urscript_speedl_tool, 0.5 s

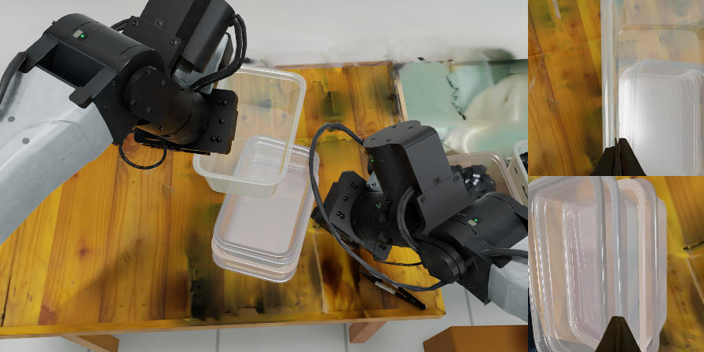R 64 576 246, -54 75 38, 71 65 -27, 0. L -75 488 315, 16 91 38, 98 -9 -20, 2. Camera 707, -2 89 46, 100 2 0

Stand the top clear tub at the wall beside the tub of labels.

speedl(in_tool([0.006, 0.009, -0.015, 0.00, -0.01, 0.01]), a=5) # right
rq_move(255) # right
speedl(in_tool([0.092, -0.110, 0.032, 0.06, 0.07, -0.17]), a=5) # left
rq_move(255) # left
